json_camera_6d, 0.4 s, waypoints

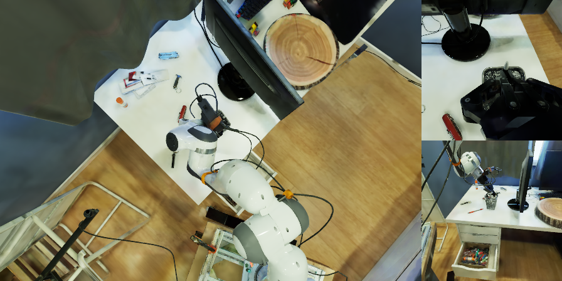R 44 -90 1353, 53 -28 80, 58 81 -10, 10. Camera 1474, 0 -10 -99
{"arm": {"position": [0.044, -0.090, 1.353], "rotation": [0.623, -0.517, -0.587, 0.580, 0.809, -0.097], "gripper": 0.010}}

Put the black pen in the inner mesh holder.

{"arm": {"position": [0.038, -0.095, 1.362], "rotation": [0.632, -0.521, -0.574, 0.587, 0.805, -0.084], "gripper": 0.000}}
